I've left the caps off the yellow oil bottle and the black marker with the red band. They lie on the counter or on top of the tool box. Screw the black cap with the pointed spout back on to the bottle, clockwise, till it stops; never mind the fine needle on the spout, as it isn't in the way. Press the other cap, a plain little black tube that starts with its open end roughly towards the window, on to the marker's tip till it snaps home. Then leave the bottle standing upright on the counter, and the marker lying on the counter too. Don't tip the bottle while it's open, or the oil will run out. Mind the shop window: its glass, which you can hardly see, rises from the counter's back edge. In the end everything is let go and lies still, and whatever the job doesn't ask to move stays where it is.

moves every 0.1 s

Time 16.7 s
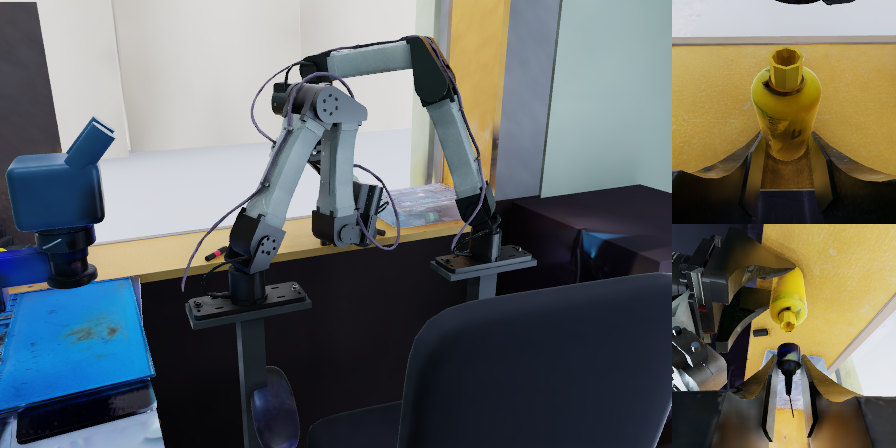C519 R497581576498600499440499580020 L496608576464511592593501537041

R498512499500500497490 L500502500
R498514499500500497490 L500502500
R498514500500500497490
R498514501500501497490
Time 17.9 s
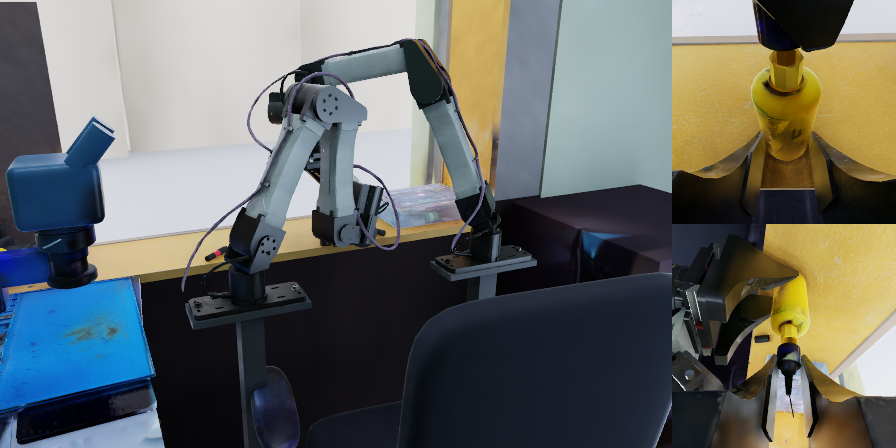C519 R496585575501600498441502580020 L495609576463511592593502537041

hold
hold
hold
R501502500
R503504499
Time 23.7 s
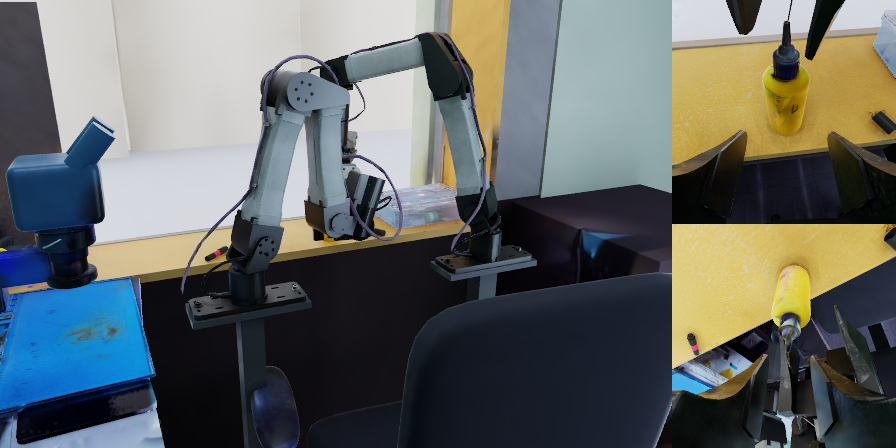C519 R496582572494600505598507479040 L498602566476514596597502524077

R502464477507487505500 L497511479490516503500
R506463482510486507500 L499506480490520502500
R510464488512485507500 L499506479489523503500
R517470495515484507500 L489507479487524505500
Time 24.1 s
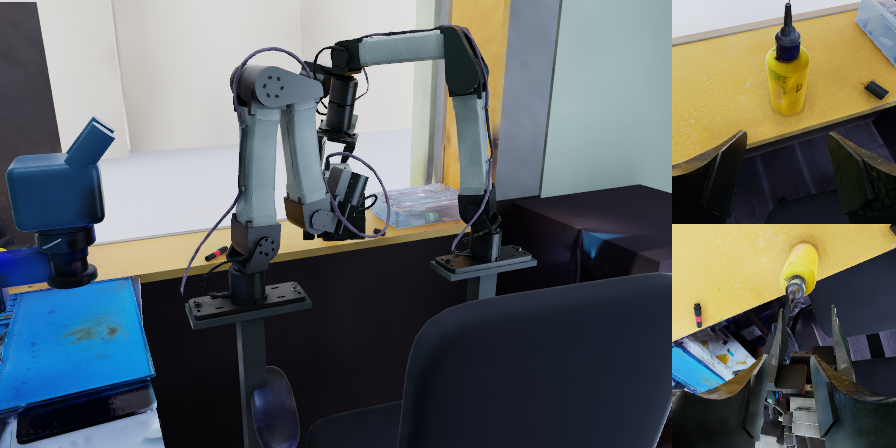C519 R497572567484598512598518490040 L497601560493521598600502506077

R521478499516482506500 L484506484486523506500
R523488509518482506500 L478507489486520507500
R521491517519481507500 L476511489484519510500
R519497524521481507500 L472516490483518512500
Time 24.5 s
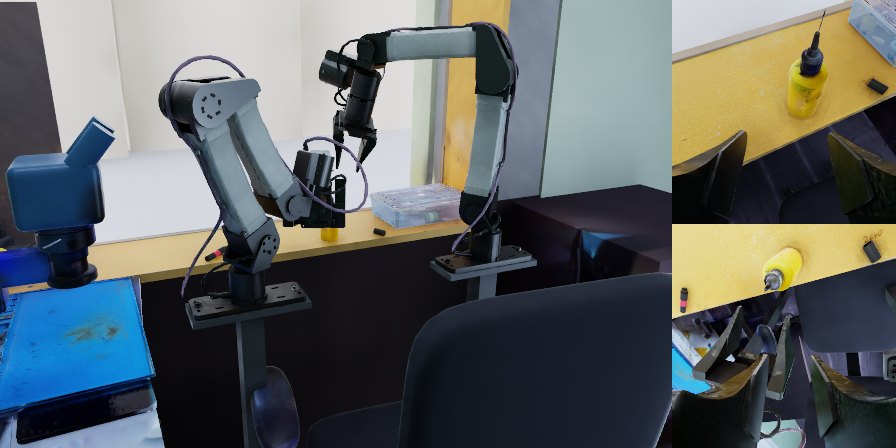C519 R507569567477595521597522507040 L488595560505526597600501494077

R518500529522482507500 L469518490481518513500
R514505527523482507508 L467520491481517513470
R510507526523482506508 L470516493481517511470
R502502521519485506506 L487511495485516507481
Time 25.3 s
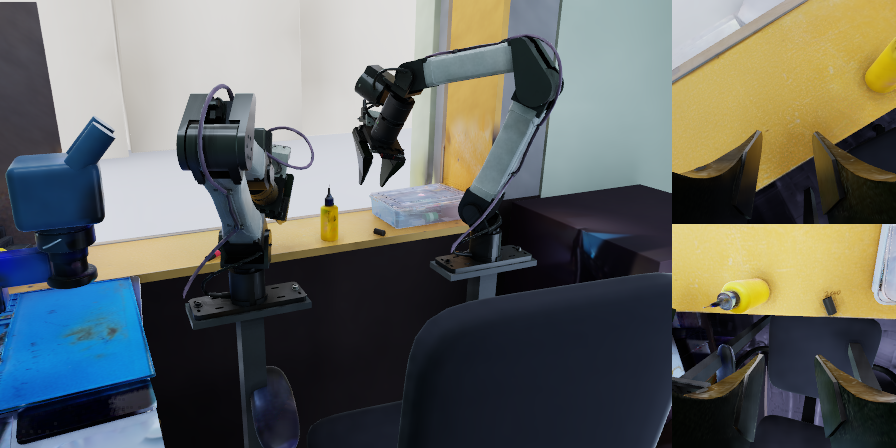C519 R519579574465586537591522536048 L463595562508548587598514484048

R497504520520488506500 L479495505492513502500
R497505518519488505500 L476495505493512502500
R497505519520488505500 L474496502493513501500
R495505519521488506500 L474498499494515499500
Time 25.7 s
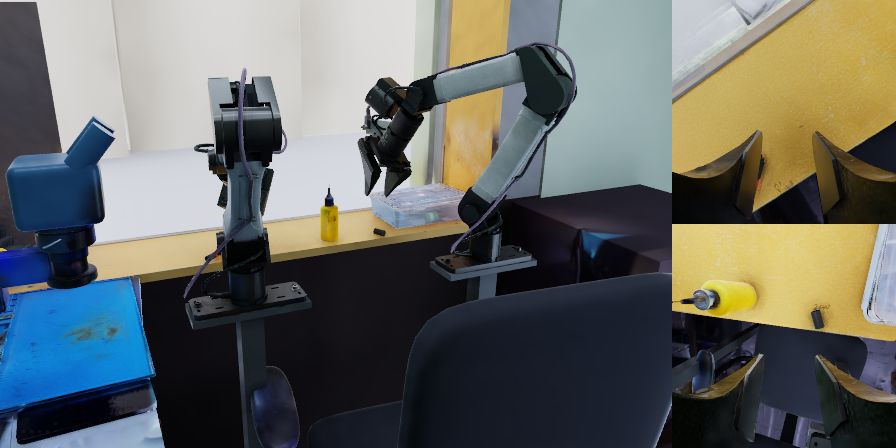C519 R522586576460581543586518547048 L450593563509555583597515480048

R495505518520489506500 L475500497494515498500
R496506518522488506500 L479505489495517496500
R494506519522488506500 L484508484496519494500
R493503518521489506500 L490509483497517492500
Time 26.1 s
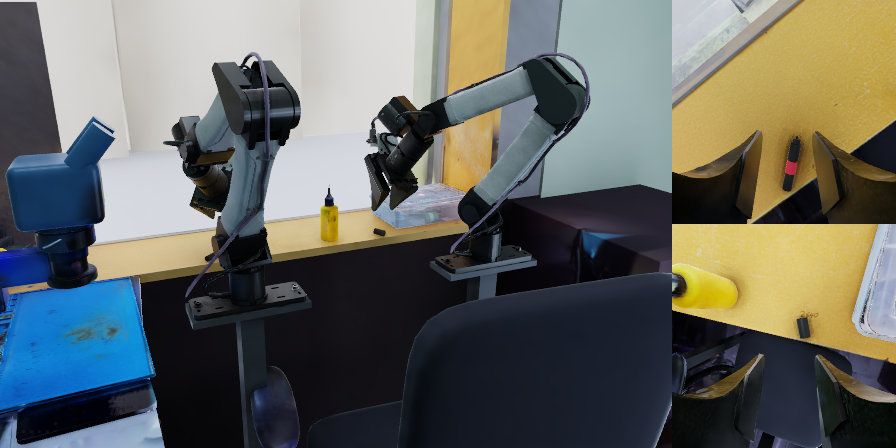C519 R526595577455575548581513557048 L438595560515560579595513473048

R491500518520489506500 L499510483498517491500
R489496518519490507500 L507508484500516490500
R489496516518490507500 L508508484501514490500
R488494514516491506500 L508506487501512491500
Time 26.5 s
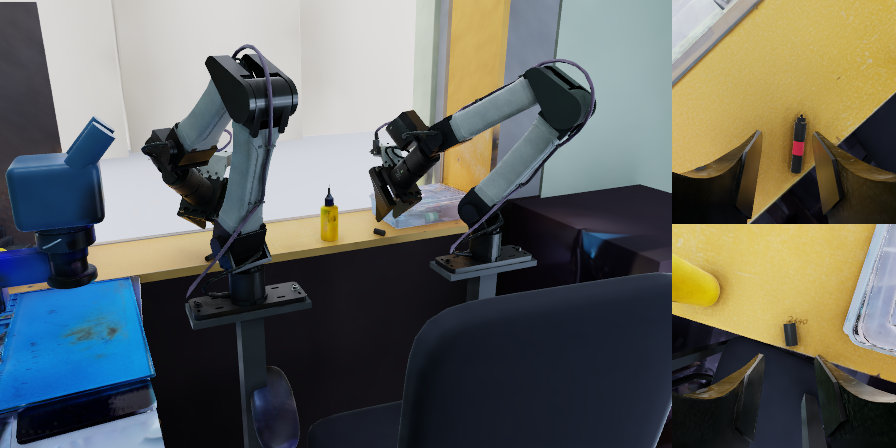C519 R528601579452570553578506563048 L434598554525561575593507464048

R486489512514492506500 L509503491502510492500
R486487512513493507500 L510502493502509492500
R487488511512493507500 L510502493502507491500
R489491510511493506500 L509502493501506491500
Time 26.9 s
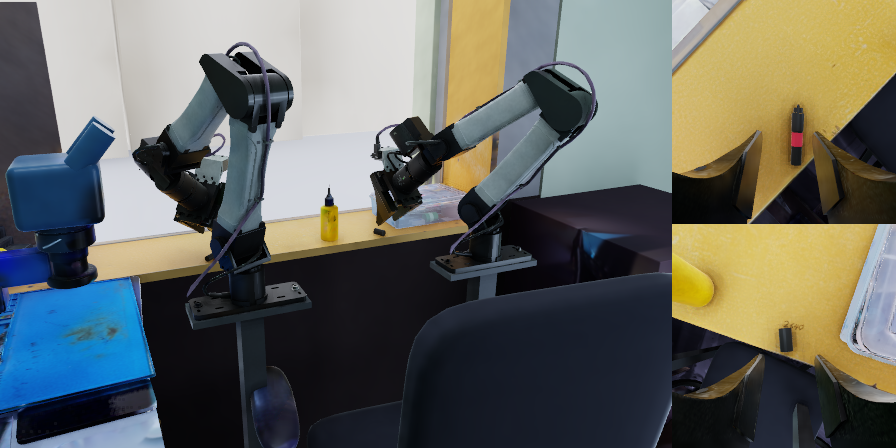C519 R528603580449566555575503566048 L434600552530561574591506459048

R488491509511493506500 L508502493502506491500
R488490508511493506500 L508502493502506491500
R487489508510493506500 L509501494502505490500
R487486508509494506500 L511499497502504491500
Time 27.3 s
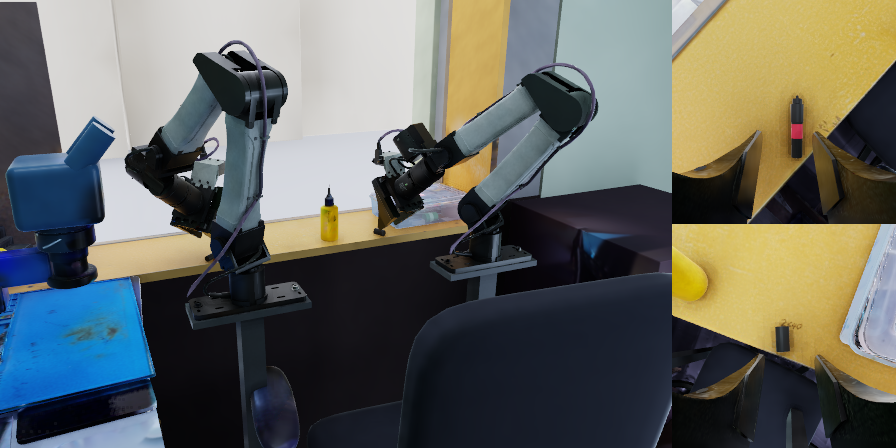C519 R529605580448565556573501568048 L433601550532560573590505456048

R486484508508495506500 L511497499502503492500
R487484507508496506500 L511497500502502492500
R488485506507496505500 L510497500501502492500
R488486506506496505500 L510497501501502492500
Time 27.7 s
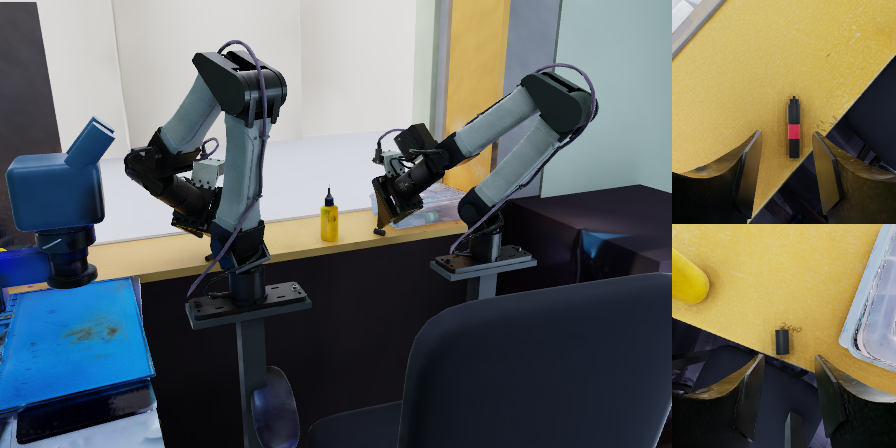C519 R528605581446563557573500569048 L434601550535560572589504454048

R488485506506496505500 L509497501501501492500
R489486505506497504500 L507498500501501494500
R491489504504498503500 L504499500501500496500
R494492503503498502500
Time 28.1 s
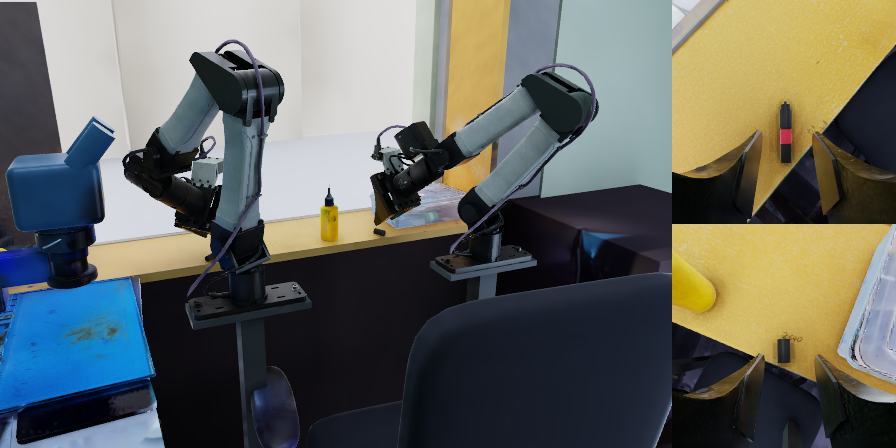C519 R527603582444559558571499570048 L436601550539557573589499454048

R496494502
R497496501
R498497501
R498497500
R498497500
R498497501
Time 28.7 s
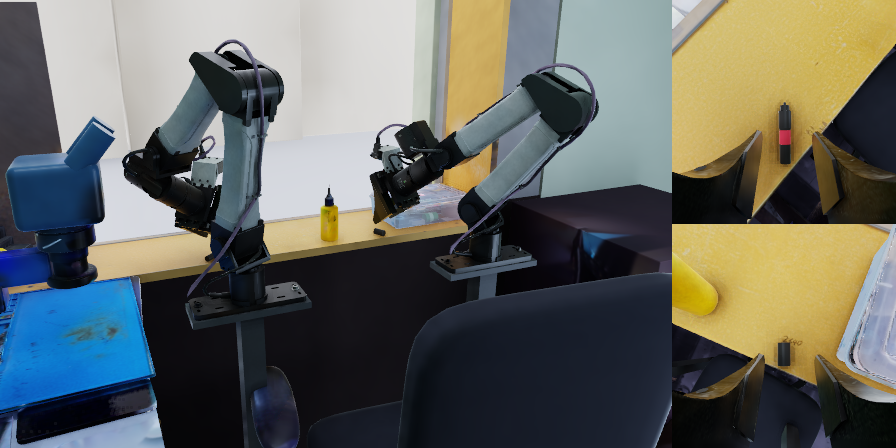C519 R526602583443558558571499571048 L436601550539556573589499454048

R499498500
hold
hold
R501502499
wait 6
R500509498 L499508499
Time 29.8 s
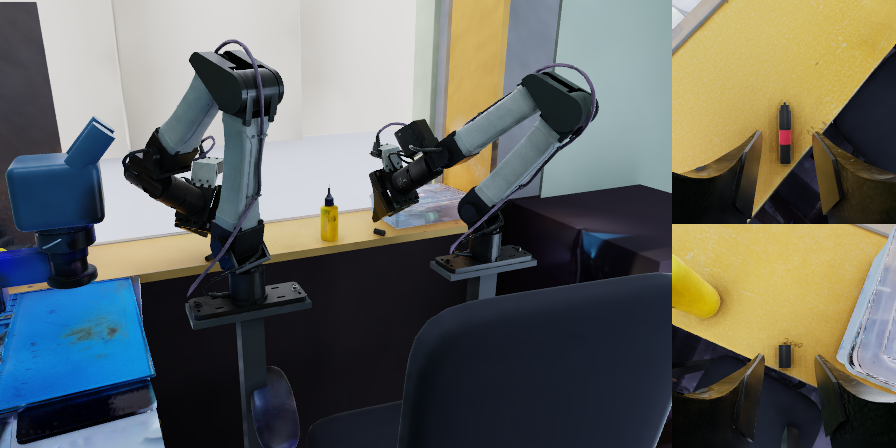C519 R526601583442557558570499571048 L436601550539556573589498454048

R499516498 L498514498
R499517498 L499515497
R500520498 L501517497
R501518498499502500500 L504518496
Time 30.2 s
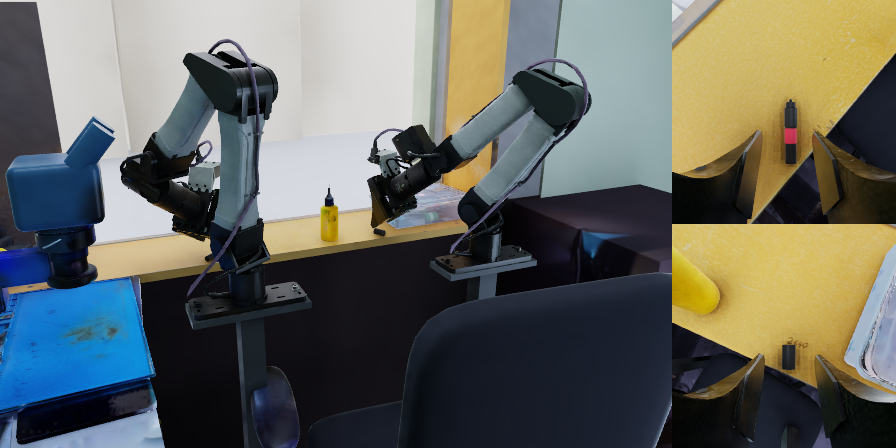C519 R525605582442559556569499572048 L434604550539556573589498455048

R500515499 L505518495
R501513500 L505517495
R502512500500502502500 L504513496
R503513500500503501500 L505513496
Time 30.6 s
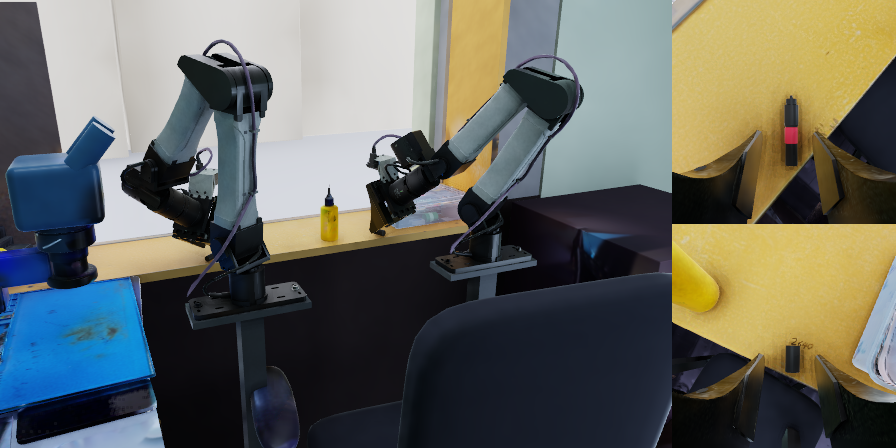C519 R524607582441558556568499573048 L434607550538556573589498455048

R503514500 L505514496
R504514500 L506515496
R505511500500503501500 L506512496
R504507500500503501500 L506508496
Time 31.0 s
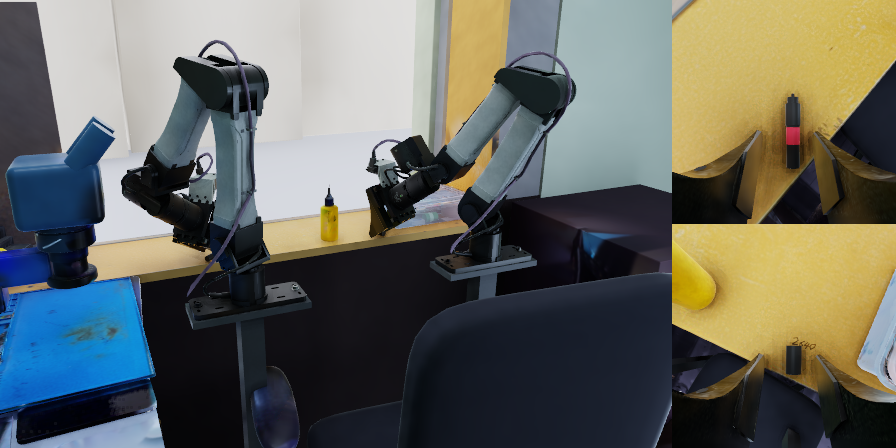C519 R524610582441558556568499573048 L434609550538556573589498455048

R504505500500503501500 L506506496
R505506500499503500500 L507506495
R506508499499503500500 L507507495
R506507499499503500500 L506505496
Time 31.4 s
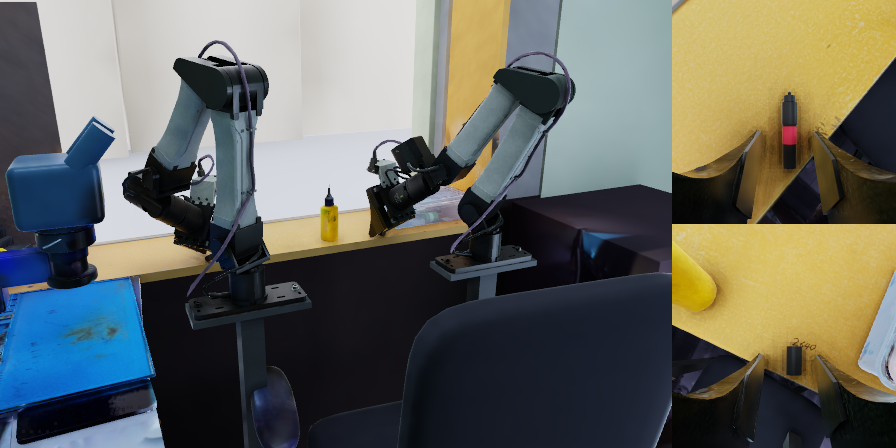C519 R524610581440557557569500573048 L435610549539556573589498454048

R505505500 L503503498
R504503501
R504504500
R504504500
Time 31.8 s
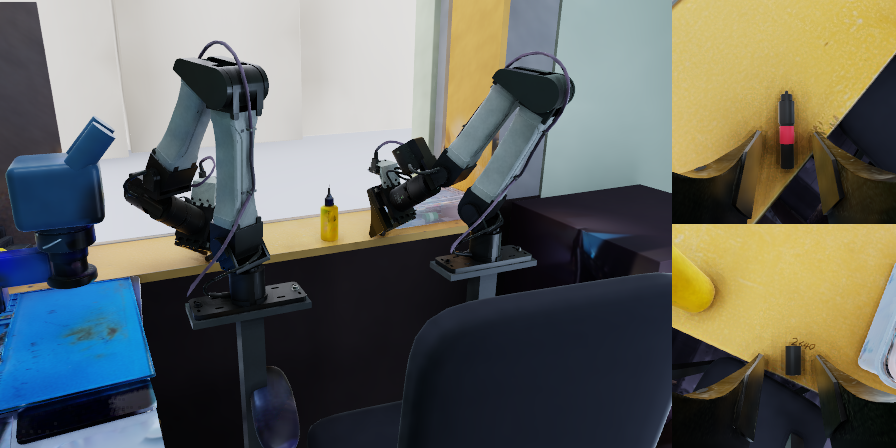C519 R524610582440556558570501572048 L435611549539556573589498454048

R503504499
R503504499
R503504499
R503503499
R503503498
R502503498
R502503498
R502503498
R502503498
R502503498
R502503499
R502503498
R502503498
R502503498
R502503499
R502502499
R502500499
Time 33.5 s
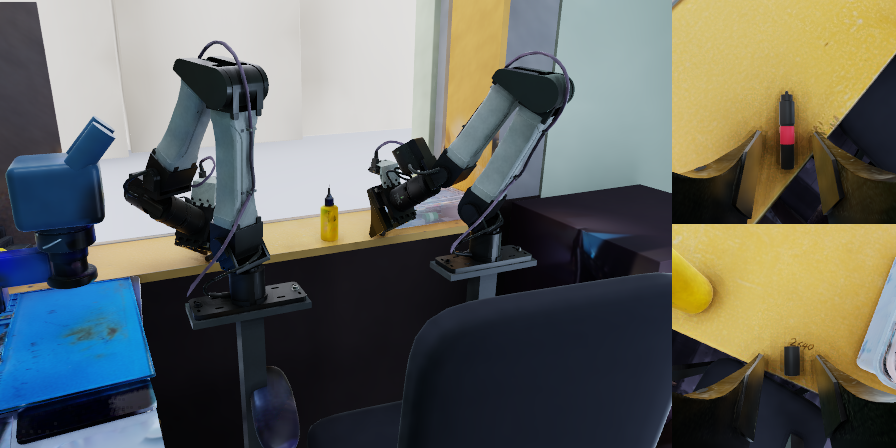C519 R524610582441556558570500571048 L435611549539556573589499454048

R501500499499500499460 L500500500500499500460
R501500499499500499460 L500500500500499500460
R499500499499499500467 L500500500499499500468
R498499498499498500486 L500499499499499500488
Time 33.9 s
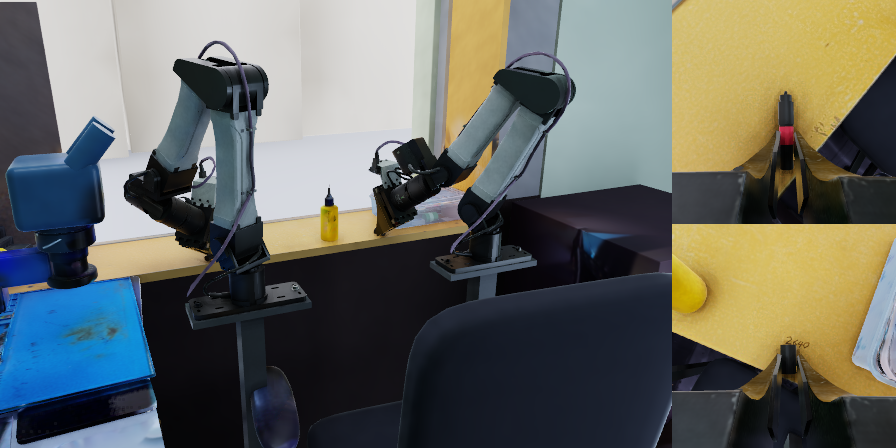C519 R525610582443556559571499570014 L435611549539556573589499454013

R497499498499498500486 L500499499499499500488
R497499497499498500486 L500500499499500501488
R496491499499497500490 L501491500
R496483500499497500490 L501483501500501502490
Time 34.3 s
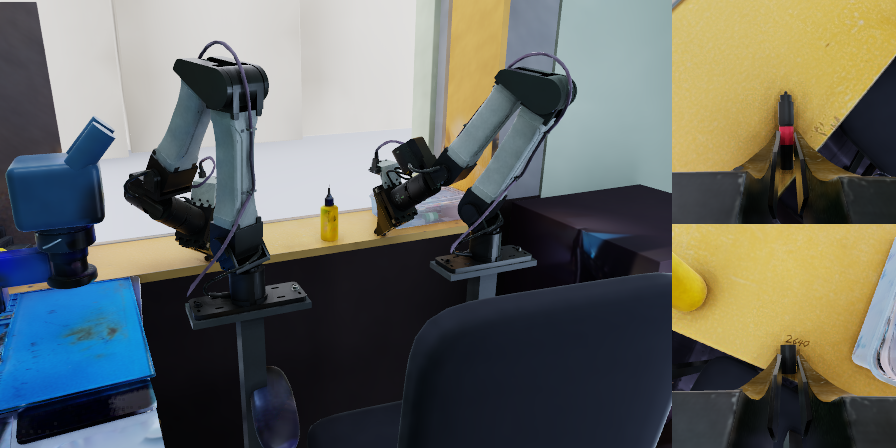C519 R525610582443558558571499570014 L435610549538556573589499454013

R485470505500490500490 L506472506504506505490
R474458512502483501490 L510464513508510508490
R462447521505477504490 L513460520511515510490
R457444524506473505490 L513458523513517512490
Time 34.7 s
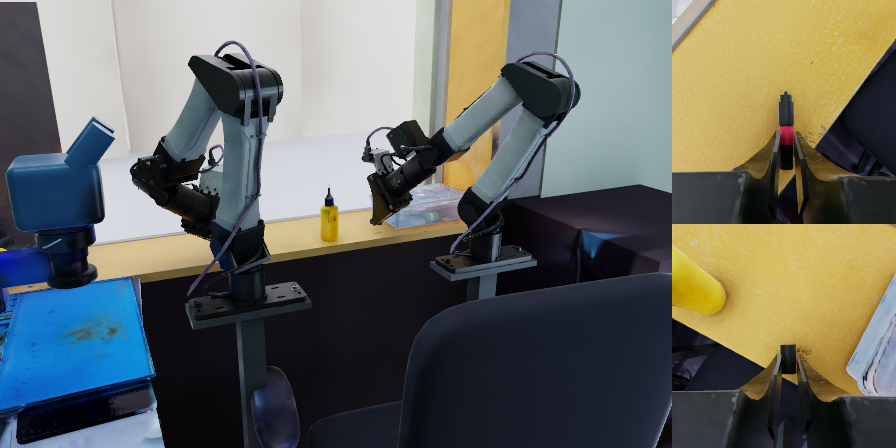C519 R521603584439563548562500578014 L439603551541555572585506447013

R456448521506470504490 L514458524514518512490
R456449519507469504490 L516458524516518512490
R455449517508469506490 L516457524517518512490
R456449516508469506490 L516456524517519512490
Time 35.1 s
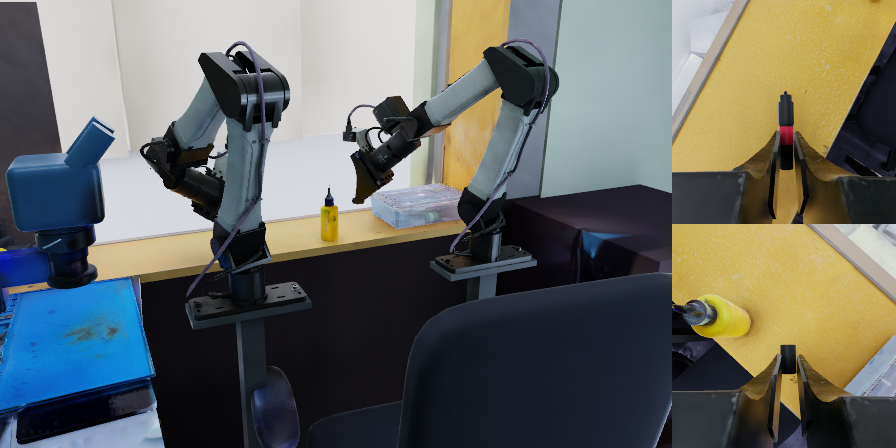C519 R511591589430565530540501592014 L444595557547553571574521435013

R456451513507469507490 L517454524518519512490
R457452512507469507490 L519452523518519512490
R457455506506469508490 L521452522519519512490
R458458502506469508490 L522451521519519513490
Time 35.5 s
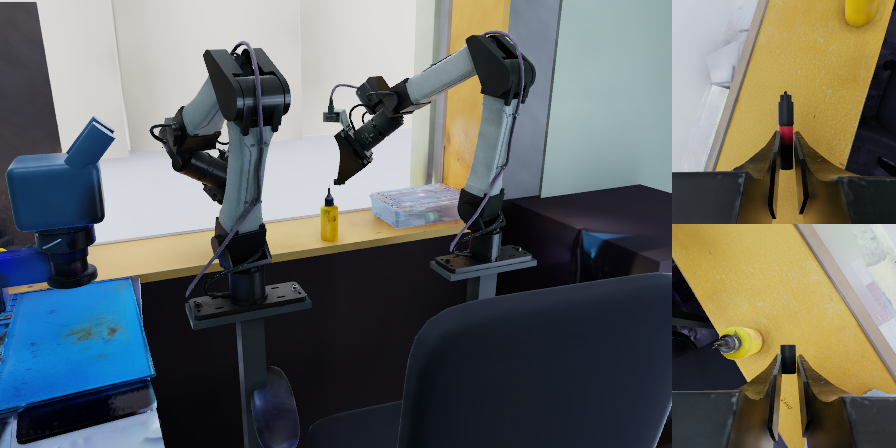C519 R499581591423564510514502599014 L450586563554549568558536427013

R459461494505470509490 L522451521519519513490
R460465488504470509490 L522452520519518512490
R469472488504477508490 L515461515515514509490
R472476484503479508490 L514464513514512508490
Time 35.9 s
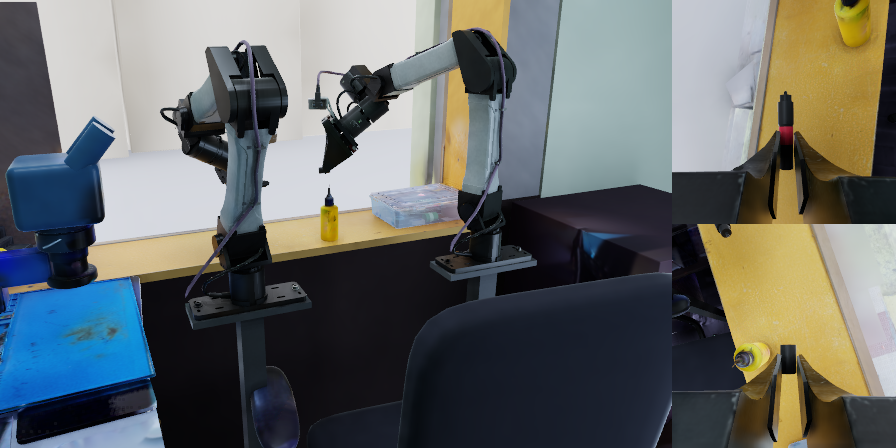C519 R492574589422562491492504600014 L455578567559547565543549425013

R475479484503481508490 L514466512513511507490
R473478486503482509490 L515466513513511507490
R474478488504483509490 L513467512513510507490
R477480490504486509490 L511471511511508506490
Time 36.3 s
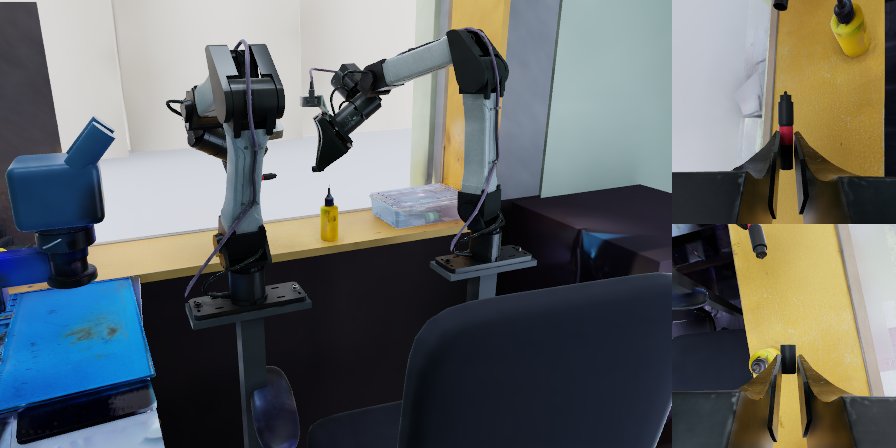C519 R488572584424561479479506597014 L459574569563546562535555424013

R479481492504488509490 L509474509510506505490
R480483494504489509490 L508477508509504504490
R479483495504490509490 L506477509509503504490
R479483495504490509490 L506477510509503504490
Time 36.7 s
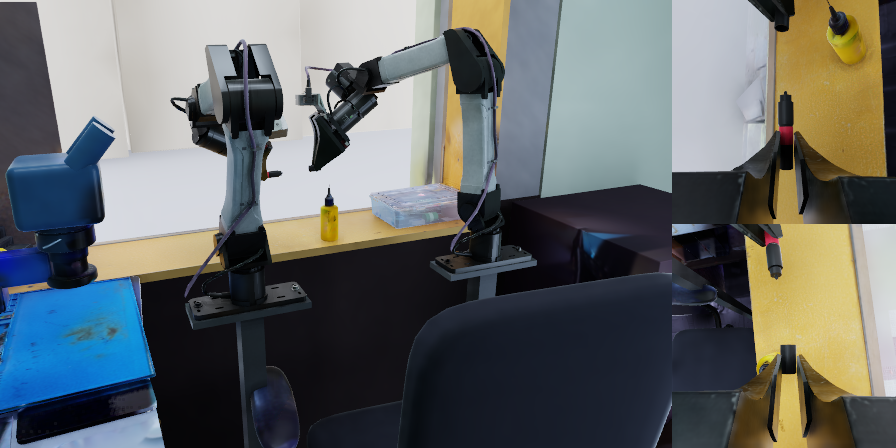C519 R486571581425561473472507596014 L462573570565546561532556423013

R479483495504490509490 L505478511509502504490
R481483498504491509490 L502478511509501504490
R483484500504493509490 L499479510508501504490
R484485502504495509490 L498480509508500504490
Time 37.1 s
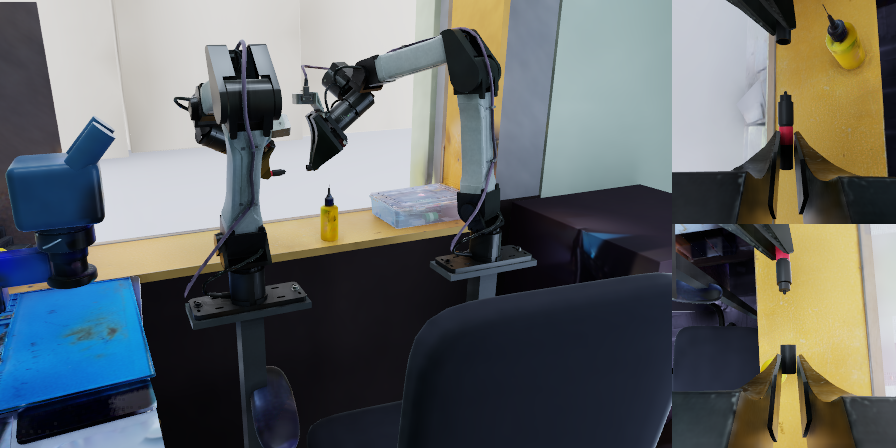C519 R485570579427561470468508594014 L464572570566545560531556423013

R484486502504495509490 L498480509508500504490
R484486503504495509490 L497480509508500504490
R484486503504495509490 L497480509508501504490
R485487503504496509490 L498481508508501504490
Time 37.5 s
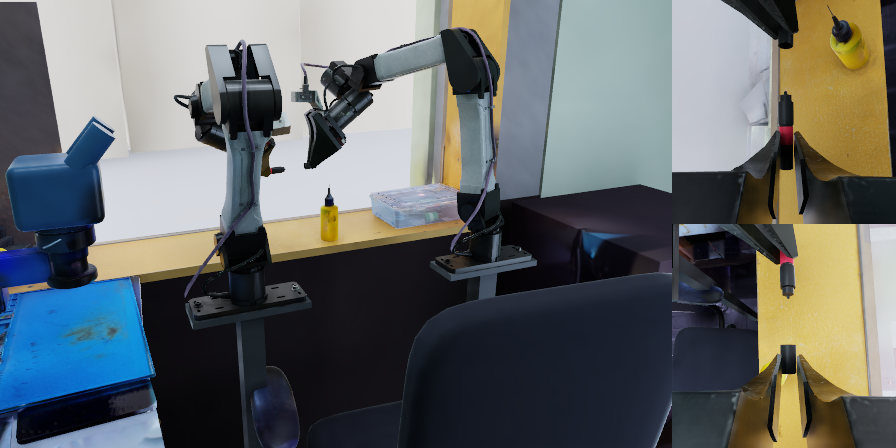C519 R484569579426559468466507594014 L463570571565545561530559425013

R489490504504498507490 L498485506506501503490
R491493504504499505490 L500493503504500502490
R494495504503500504490 L499498502
R496497503502500502490 L500500501
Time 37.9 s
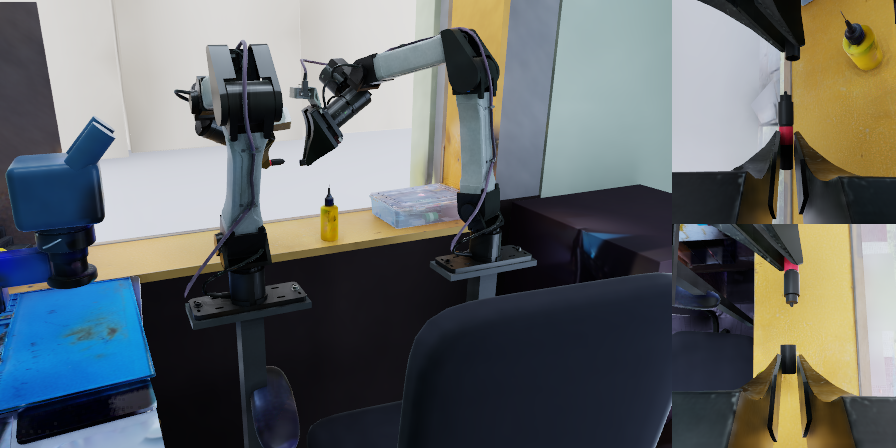C519 R481567579424556468464503593014 L463567573564543563529563428013

R498498503 L500502500
L500503499
L500503499
R501502500 L500502499
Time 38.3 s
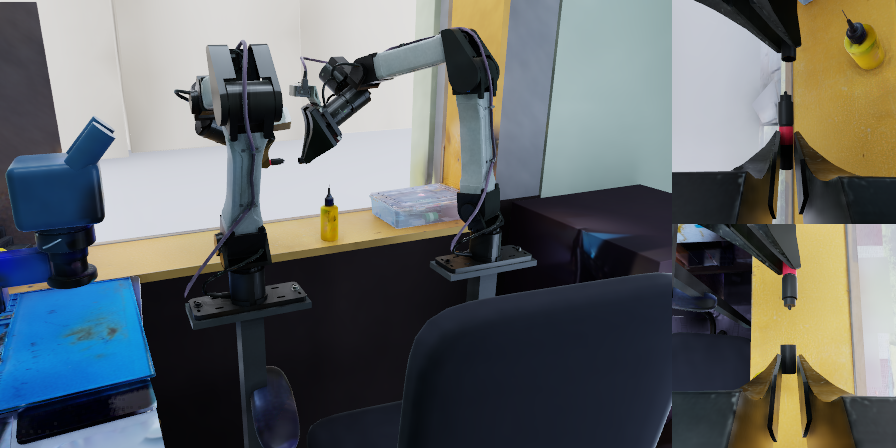C519 R481567580423556469464502593014 L463567573564543564529563428013

R501502500 L500503499
R501502500 L500503499
R501502500 L500502499
R501502500 L500502499
R501502500 L500502499
R501502500 L500502499
R501502500 L500502499
R501502500 L500502499
R501502500 L500502499
L500502499
L500502499
L501502499499500502490
L503502500498501504490
L507502502498501504490
L509501503499501503490
L509499504
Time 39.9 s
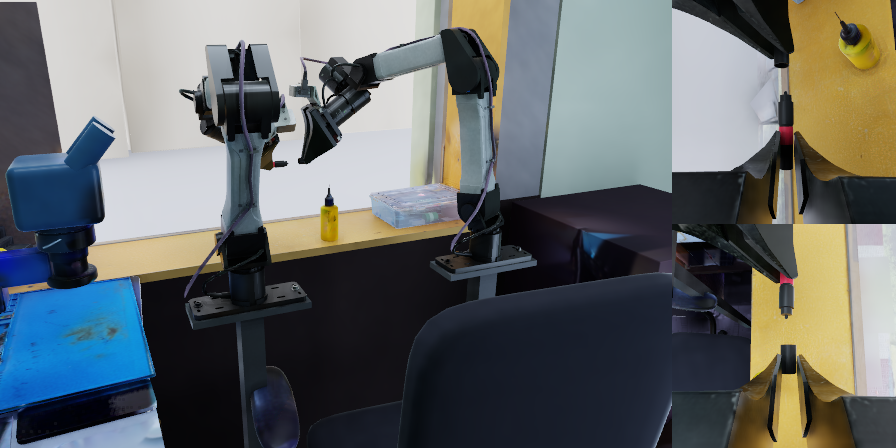C519 R481567580423556469464502593014 L465568573564546562525563427013

L507498505
L507497506
L507497506
L506497505
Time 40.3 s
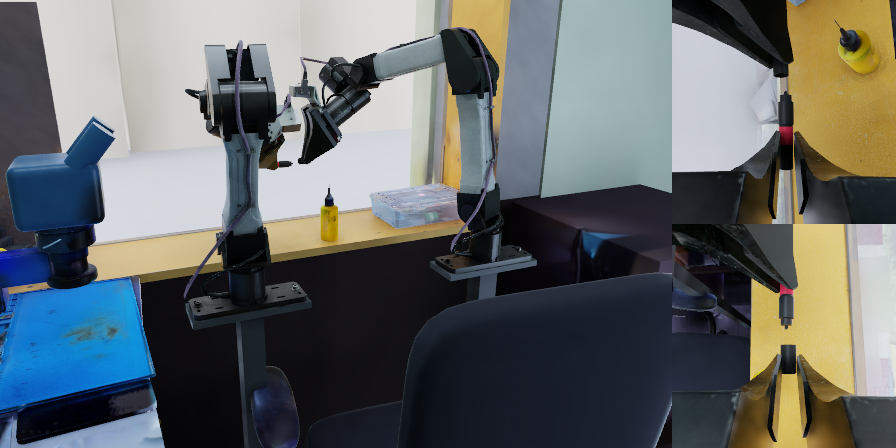C519 R481567580423556469464502593014 L468568574563547562525563426013

L504497504
L503497502
L503499501
L502499500
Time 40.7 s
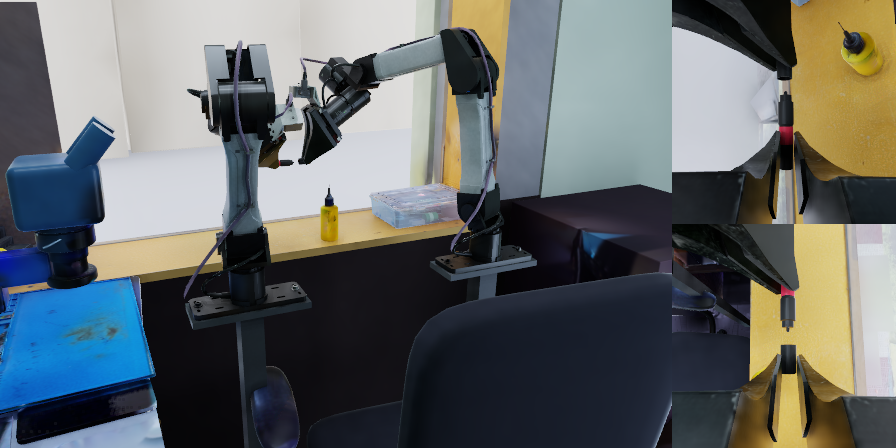C519 R481567580423556469464502593014 L468567575563547562525563427013

L502499500
hold
hold
hold
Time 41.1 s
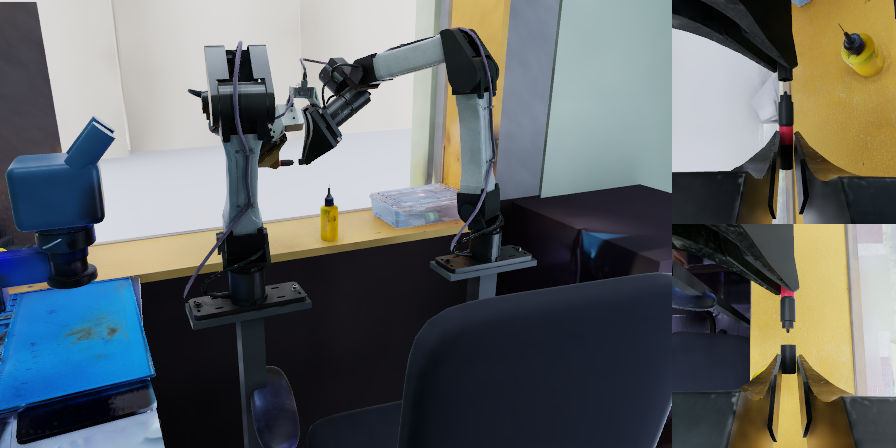C519 R481567580423556469464502593014 L468567575563547562526563427013

hold
L505499502
R501501500500500499490 L510500504
L514500505
L515500506
